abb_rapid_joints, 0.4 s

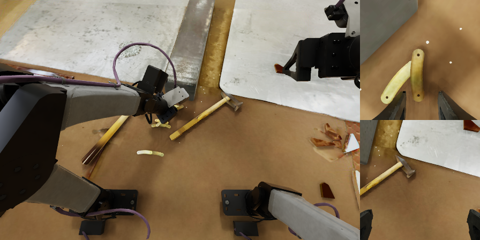R joints -13 73 90 -78 -6 -12, 273 -274 312, 47 1 -88, 2 -100 0, 90. L joints -26 103 48 -9 14 28, 318 29 25, 27 -41 -87, -84 -54 -1, 30. Camera 50 -2 562, 39 0 -92, 0 -100 0
T_ROB_R: MoveAbsJ [-12.7,73.4,89.5,-78.3,-6.2,-12.4], vmax, fine, tool0;
T_ROB_R: g_MoveTo 89.6;
T_ROB_L: MoveAbsJ [-25.8,103.1,48.4,-9.2,14.3,28.0], vmax, fine, tool0;
T_ROB_L: g_MoveTo 30.0;

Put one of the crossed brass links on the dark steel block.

T_ROB_L: MoveAbsJ [-25.6,104.6,48.6,-9.1,14.3,28.3], vmax, fine, tool0;
T_ROB_L: g_MoveTo 29.6;
